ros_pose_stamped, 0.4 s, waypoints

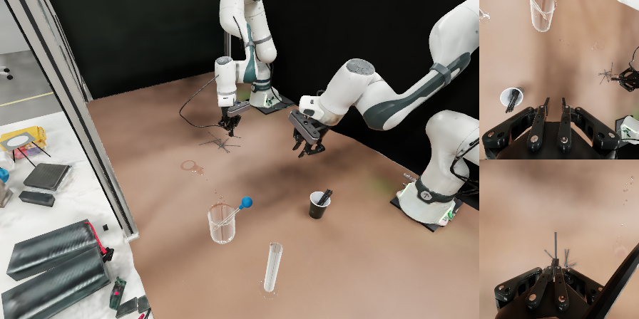R 409 -219 89, 1 12 -99, 99 14 2, 3. L 367 189 234, 11 -32 -94, -1 -95 32, 30. Camera 924 659 789, -41 -64 -65, -84 54 0
right_pose: {position: {x: 0.4088, y: -0.2193, z: 0.0893}, orientation: {x: -0.655, y: -0.753, z: -0.049, w: 0.038}}
right_gripper: {position: 0.0027}
left_pose: {position: {x: 0.3673, y: 0.1892, z: 0.2341}, orientation: {x: 0.985, y: 0.005, z: 0.057, w: 0.162}}
left_gripper: {position: 0.0301}

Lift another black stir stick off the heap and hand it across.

right_pose: {position: {x: 0.3985, y: -0.1710, z: 0.1199}, orientation: {x: -0.662, y: -0.740, z: -0.089, w: 0.081}}
right_gripper: {position: 0.0003}
left_pose: {position: {x: 0.3740, y: 0.1400, z: 0.2441}, orientation: {x: 0.976, y: 0.007, z: 0.045, w: 0.213}}
left_gripper: {position: 0.0292}
